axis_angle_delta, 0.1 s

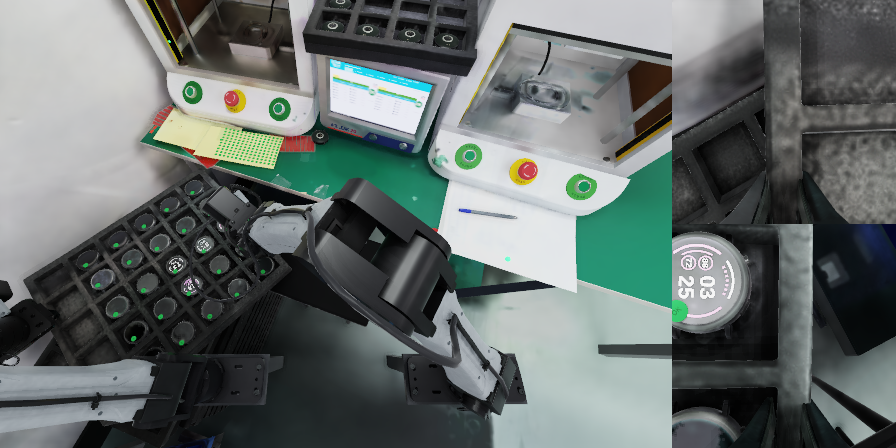R 310 199 -35, 39 32 -86, 69 -73 4, 15. L 108 598 -17, 36 28 -89, 68 -73 5, 15. Camera 52 2 569, 42 0 -91, 0 -100 0

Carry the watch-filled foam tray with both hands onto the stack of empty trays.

right position: 0.9 4.9 1.1; rotation: 0.25 -0.11 0.96 13.0; gripper: 0.0
left position: -5.2 0.3 -1.0; rotation: -0.16 0.12 0.98 11.9; gripper: 0.0
